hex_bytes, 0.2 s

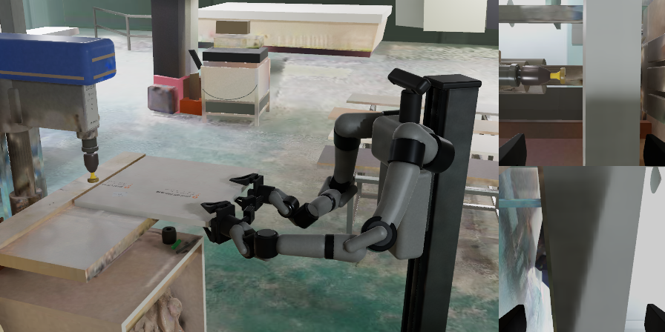R -51 709 1728, -92 0 39, 0 -100 -1, 60. L -126 700 1512, -71 0 71, 0 100 0, 59. Base. Camera 718, 0 34 94, 100 0 0

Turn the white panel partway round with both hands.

80581A7F17F080380E53E8068207FC7F47FE7F4546800800800
